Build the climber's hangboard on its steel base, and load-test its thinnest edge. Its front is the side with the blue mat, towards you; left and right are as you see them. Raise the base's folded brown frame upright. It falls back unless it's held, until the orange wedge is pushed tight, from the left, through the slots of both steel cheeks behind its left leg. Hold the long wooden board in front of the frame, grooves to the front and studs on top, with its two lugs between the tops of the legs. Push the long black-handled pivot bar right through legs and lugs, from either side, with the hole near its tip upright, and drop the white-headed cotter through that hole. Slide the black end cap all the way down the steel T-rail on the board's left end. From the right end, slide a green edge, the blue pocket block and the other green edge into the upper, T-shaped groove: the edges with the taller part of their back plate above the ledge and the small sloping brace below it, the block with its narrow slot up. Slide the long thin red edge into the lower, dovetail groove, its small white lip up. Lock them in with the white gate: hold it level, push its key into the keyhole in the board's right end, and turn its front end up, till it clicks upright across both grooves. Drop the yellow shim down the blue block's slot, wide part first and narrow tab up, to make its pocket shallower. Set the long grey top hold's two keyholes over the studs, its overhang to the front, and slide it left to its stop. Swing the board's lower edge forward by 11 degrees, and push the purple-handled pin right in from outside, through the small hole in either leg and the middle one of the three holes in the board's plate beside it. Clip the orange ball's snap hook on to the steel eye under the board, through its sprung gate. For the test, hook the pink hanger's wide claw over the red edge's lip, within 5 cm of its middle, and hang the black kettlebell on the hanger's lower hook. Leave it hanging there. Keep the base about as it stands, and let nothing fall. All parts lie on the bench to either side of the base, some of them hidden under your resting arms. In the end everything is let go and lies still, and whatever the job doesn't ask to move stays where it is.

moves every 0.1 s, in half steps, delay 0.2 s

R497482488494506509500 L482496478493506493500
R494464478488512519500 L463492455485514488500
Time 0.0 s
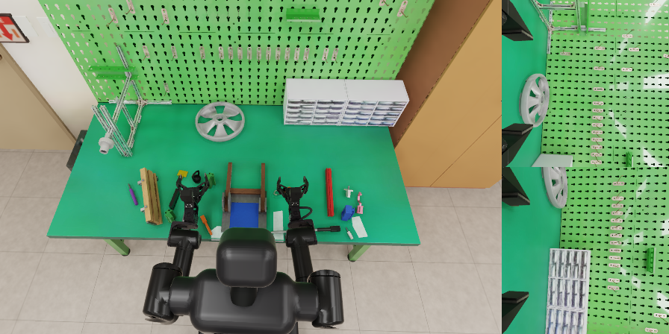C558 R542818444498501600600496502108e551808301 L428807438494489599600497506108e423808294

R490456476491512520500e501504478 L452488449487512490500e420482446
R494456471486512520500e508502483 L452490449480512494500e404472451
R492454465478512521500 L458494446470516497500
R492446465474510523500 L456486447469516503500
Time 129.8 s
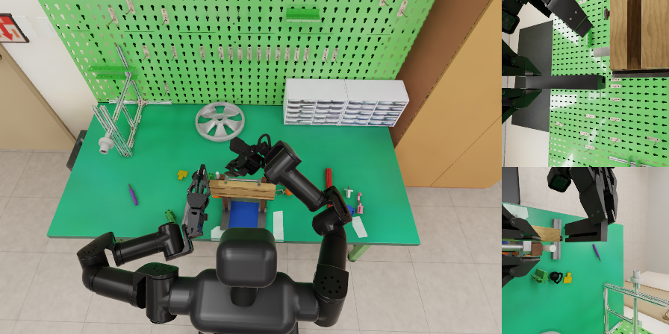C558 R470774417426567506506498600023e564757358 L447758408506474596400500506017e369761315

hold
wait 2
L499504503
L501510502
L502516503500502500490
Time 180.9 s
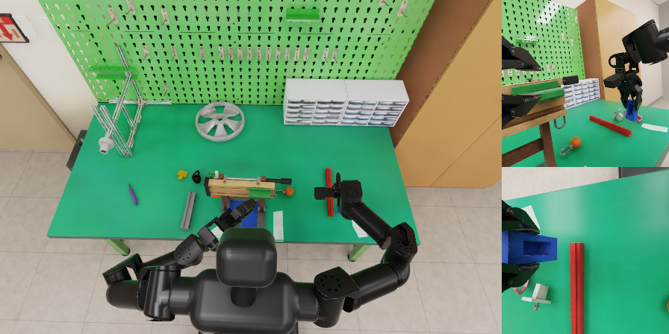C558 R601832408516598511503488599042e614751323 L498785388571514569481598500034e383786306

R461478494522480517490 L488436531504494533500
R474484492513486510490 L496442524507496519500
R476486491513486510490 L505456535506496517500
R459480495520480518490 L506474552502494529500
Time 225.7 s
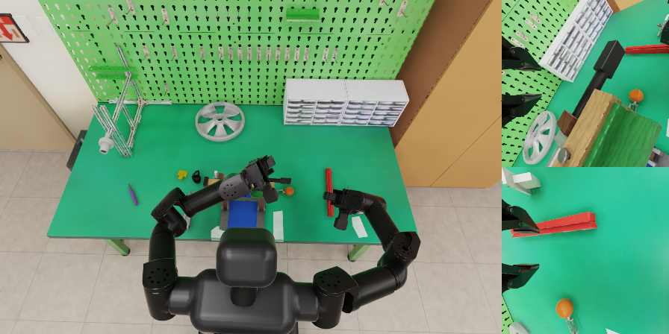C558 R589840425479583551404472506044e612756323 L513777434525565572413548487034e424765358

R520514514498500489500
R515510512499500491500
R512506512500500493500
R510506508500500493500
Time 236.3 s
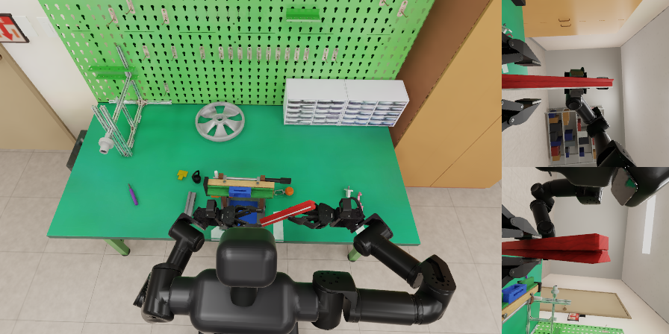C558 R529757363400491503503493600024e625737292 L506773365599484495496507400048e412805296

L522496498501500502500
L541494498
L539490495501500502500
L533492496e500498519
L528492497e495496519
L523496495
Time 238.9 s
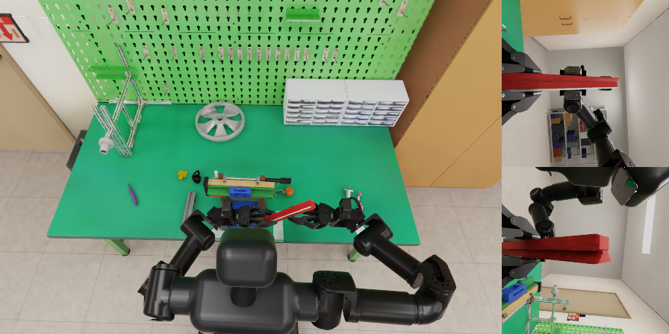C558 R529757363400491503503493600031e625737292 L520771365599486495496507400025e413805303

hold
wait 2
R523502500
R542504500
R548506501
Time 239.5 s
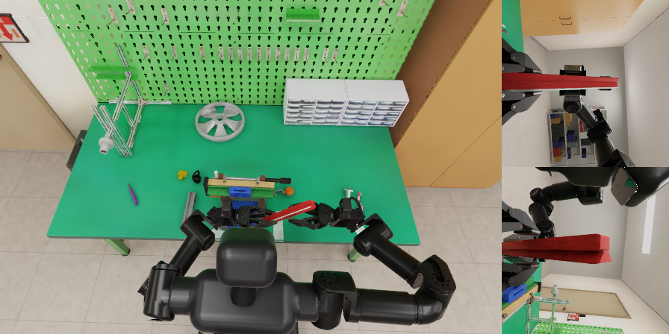C558 R530757363400491502503493600040e625736292 L520771365599486495496507400024e413805303

R529504501
R522504501
R523504500
R524504501
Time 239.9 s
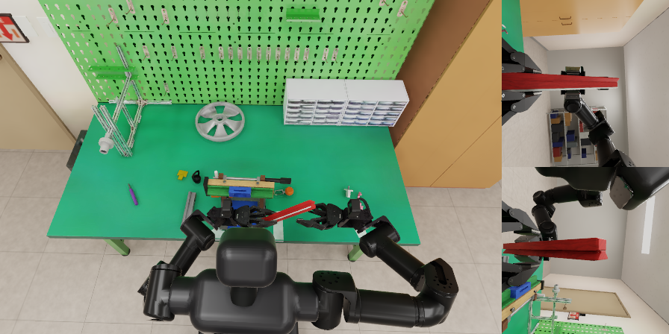C558 R536757363400491503503493600040e625735289 L520771365599486495496507400024e413805303

R522504501
R519502500
R517502501
R516502499
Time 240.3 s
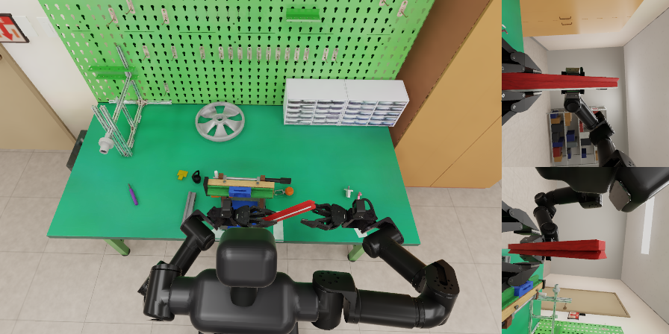C558 R541758363400491503503493600040e625734288 L520771365599486495496507400025e413805303

R516502499
R512502500
R506502501
hold
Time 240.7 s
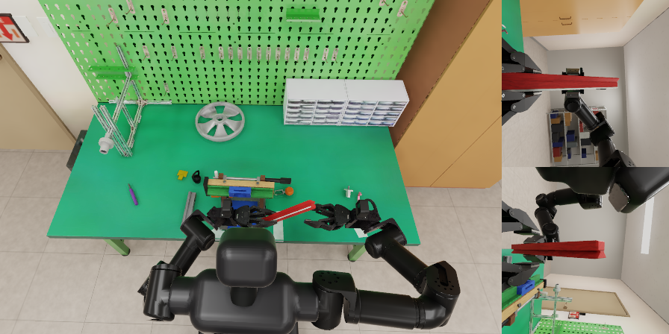C558 R543758363400491503503493600040e625733288 L520771365599486495496507400025e413805303

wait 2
L483494506486494504490
L462486511471490511490
L455490511468488517490
L461496512471488518490
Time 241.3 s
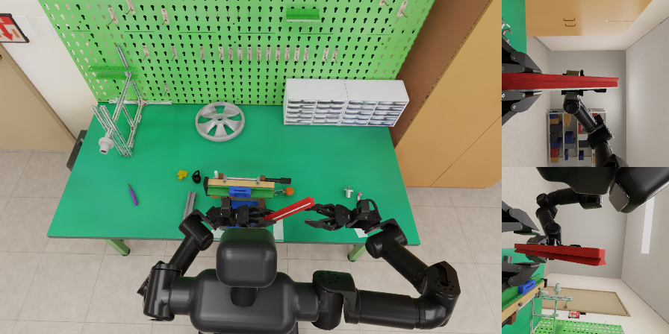C558 R544758363400491503503493600040e625733288 L518770365599488498498498400024e413805303

L468506513473488521490
L473514514474490523490
R498524504511506491500 L479516511477490524490e504490540
R496548509525514483500 L480518513478490525490e509488549
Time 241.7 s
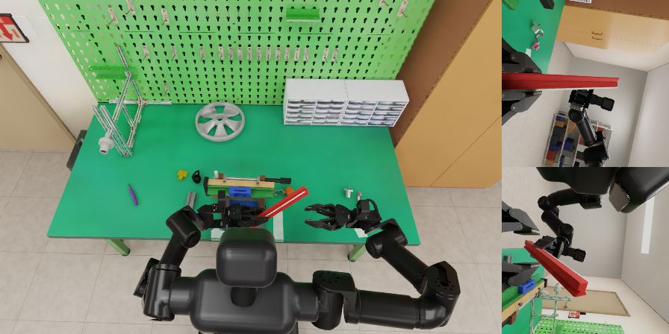C558 R544758363400491503504493600040e625733288 L511772367600503507508476403024e410803306

R496560512528518480500 L481524514477492528490
R496560512526518482500 L483522518479492527490
R497560511526518482500 L489524516482492528490e510474569
R497560511529516482500 L492528514483494529490e462454572
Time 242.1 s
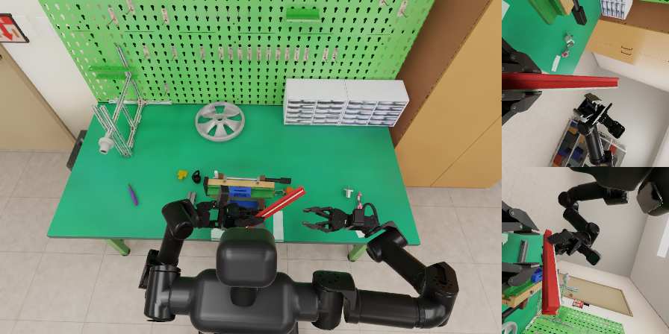C558 R543767365401502512511475596040e625734288 L507778369596525511520461410024e413801315

R497558511529516482500 L490554518486494539490e453446573
R496558512526518482500 L496564517491498543490
R496558512526518482500 L508568509495502541490
R496558512528516480500 L512570509496502540490e470436563
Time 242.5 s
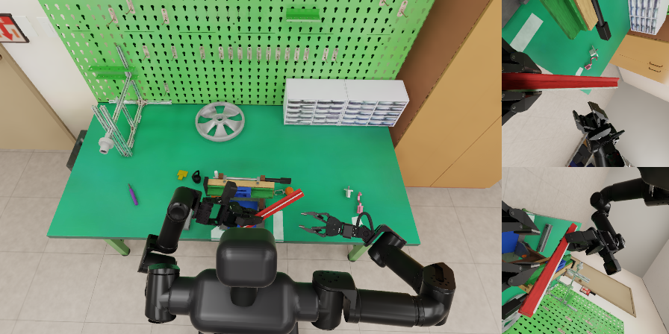C558 R542780367404511526518453587040e625736289 L505785371587547511533459415024e411794328

R497550511526514484505 L515572505499502536490e477442554
R496544509522514486505 L513578506500504535490
R494536506517512490500 L516566499500504526490
R495532503517510490500 L522562498500504523490e514472534
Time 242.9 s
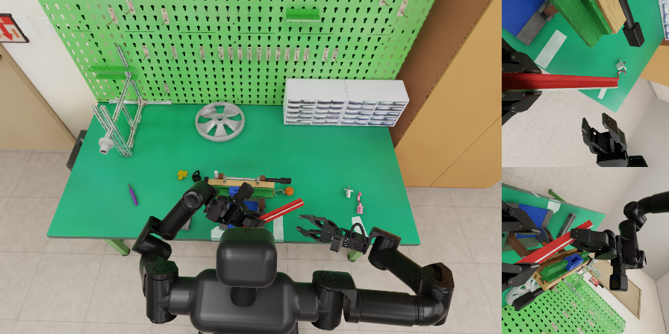C558 R542791370410517540520435573042e625737289 L508799373572569510543467416024e408784339

R496534505518510487500 L525566499502504522490e514470534
R494536506516510488500 L522574501504504526490
R495522503510506494500 L516548499501504516490
R495532503515510491500 L510518496499502506490e499478517
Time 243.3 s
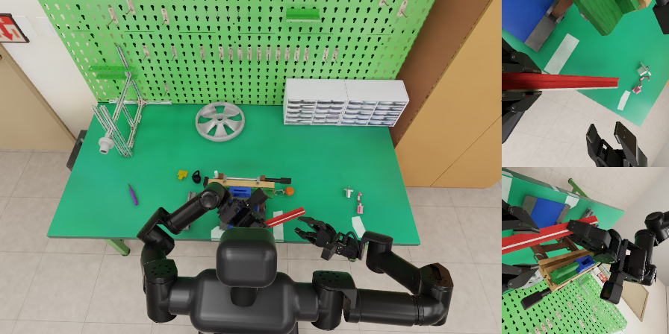C558 R541799371415520549519424562044e625738289 L512813373559580510546476415024e411779345

R496546509526516484500 L501504502e483472515
R491552505526514484500 L495504503
R490544504520512487500
R492536502517510490500
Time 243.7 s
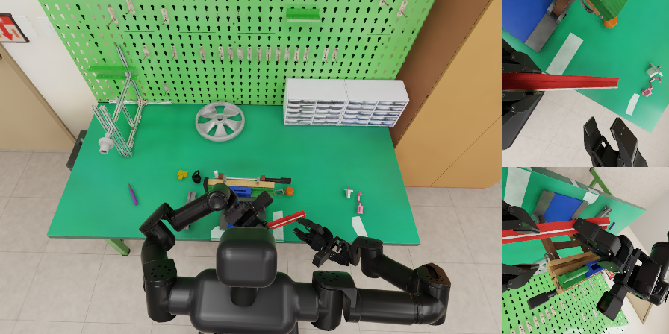C558 R541806374422519559516414549044e625739290 L514817373556583509546478414024e412776348

R493518500509504495500 Le489480509
R493514500507504496500 Le487478510
R498516504510506494500
R494518499509504495500
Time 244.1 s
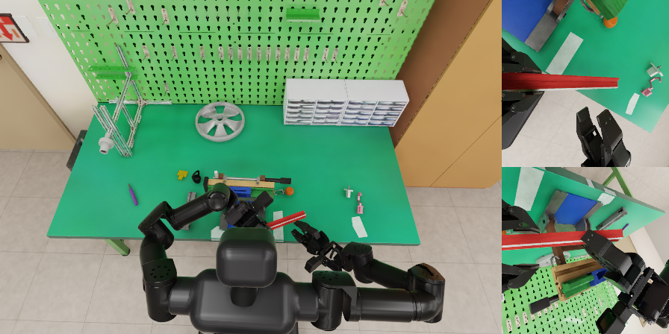C558 R541813374427518566512409539044e625743292 L514817373556583509547478414024e411774349

R496514500507504496500
R497512502508504498500
R496512500508504498500 Le491482508
R497514502507504496500 Le491482508
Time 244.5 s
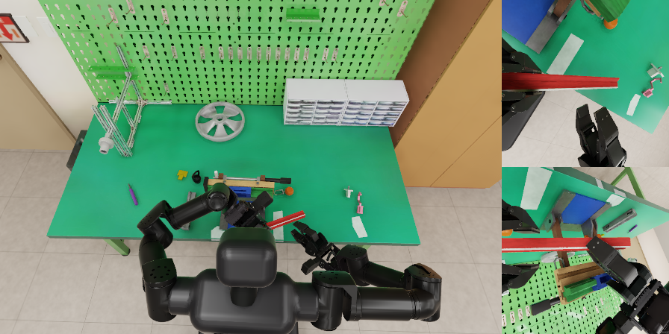C558 R540816375430517570510406533044e624745293 L513817373555583509547478414024e411773349

R496508500
R497502499
hold
hold
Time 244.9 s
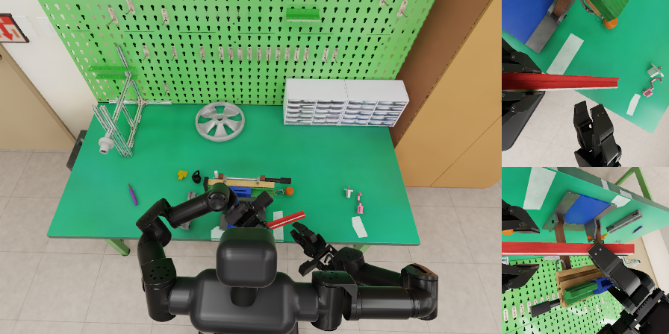C558 R540818375432516572508405529044e624747294 L513817373555583509546478414024e410771350

hold
hold
hold
hold
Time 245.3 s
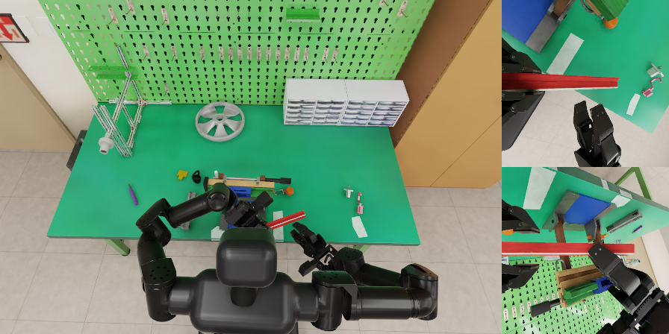C558 R540818375432516572509405529044e624748294 L513817373556583509546478414024e410771350

R484504519
R470506535
R470502535503500501500
R477500531
R481504526
